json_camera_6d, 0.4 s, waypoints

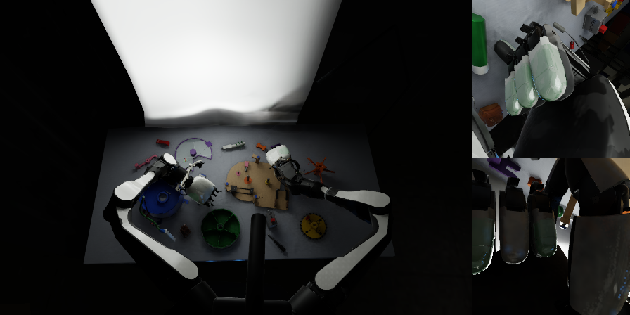R 174 52 1284, -41 46 78, 21 89 -41, 0, tips 44 82 60, 46 62 67, 19 76 -1, 32 72 -13, 47 73 -29. L -140 162 1239, -6 53 85, 88 43 -20, 32, tips 15 -99 66, 19 -44 73, 9 -76 -4, 27 -74 -14, 44 -77 -30. Camera 1209, 0 -42 -91
{"right": {"position": [0.174, 0.052, 1.284], "rotation": [0.886, 0.003, 0.464, 0.213, 0.886, -0.412], "gripper": 0.000, "thumb": [0.044, 0.082, 0.060], "index": [0.046, 0.062, 0.067], "middle": [0.019, 0.076, -0.001], "ring": [0.032, 0.072, -0.013], "little": [0.047, 0.073, -0.029]}, "left": {"position": [-0.140, 0.162, 1.239], "rotation": [0.467, -0.735, 0.491, 0.882, 0.425, -0.203], "gripper": 0.032, "thumb": [0.015, -0.099, 0.066], "index": [0.019, -0.044, 0.073], "middle": [0.009, -0.076, -0.004], "ring": [0.027, -0.074, -0.014], "little": [0.044, -0.077, -0.030]}}

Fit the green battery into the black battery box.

{"right": {"position": [0.174, 0.052, 1.284], "rotation": [0.886, 0.003, 0.464, 0.213, 0.885, -0.413], "gripper": 0.000, "thumb": [0.044, 0.082, 0.060], "index": [0.046, 0.062, 0.067], "middle": [0.019, 0.076, -0.001], "ring": [0.032, 0.072, -0.013], "little": [0.047, 0.073, -0.029]}, "left": {"position": [-0.139, 0.167, 1.247], "rotation": [0.460, -0.738, 0.493, 0.886, 0.419, -0.199], "gripper": 0.022, "thumb": [0.015, -0.097, 0.066], "index": [0.019, -0.046, 0.072], "middle": [0.009, -0.076, -0.004], "ring": [0.027, -0.074, -0.014], "little": [0.044, -0.077, -0.030]}}
